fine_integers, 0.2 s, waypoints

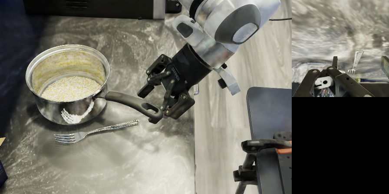R 421 -198 33, 66 23 -72, -35 94 -1, 73. Camera 400 428 733, 3 -68 -73, -100 -4 0
42091,-19791,3269,-4306,23381,1548,7346

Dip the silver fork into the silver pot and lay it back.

40724,-19106,5872,-4246,23072,1811,8744
